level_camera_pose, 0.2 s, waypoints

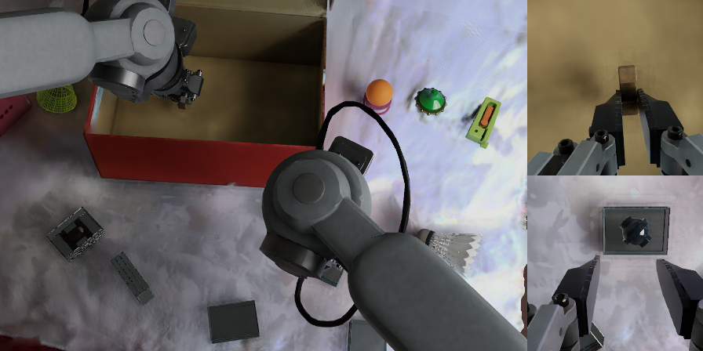R 64 870 300, 7 99 16, 90 1 -44, 41. L -119 915 550, 8 96 28, 97 -1 -24, 11. Camera 975, 0 91 42, 100 0 0
R516718325507599516590501456041 L470729388508596528597499476011

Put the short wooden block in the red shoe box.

R517717325508598516590500456041 L470732388507596528597499476005
